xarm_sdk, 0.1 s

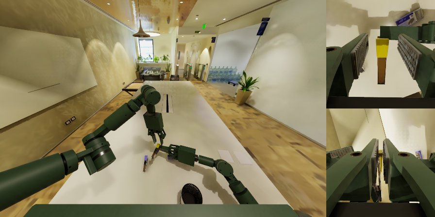R 490 9 97, 39 91 -14, -27 -3 -96, 6. L 493 28 156, -4 -13 -99, -38 -91 14, 40. Base. Camera 106 -1 646, 85 0 -52, 0 -100 0
right.set_servo_cartesian([489.6, 8.6, 97.0, -98.1, 13.8, -25.2])
right.set_gripper_position(59)
left.set_servo_cartesian([493.4, 28.0, 155.9, 172.2, -0.7, -22.7])
left.set_gripper_position(402)
base.move(0.0, 0.0, 0.0)

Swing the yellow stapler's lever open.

right.set_gripper_position(0)
left.set_servo_cartesian([492.5, 26.8, 141.0, 172.2, -0.7, -22.9])
left.set_gripper_position(286)
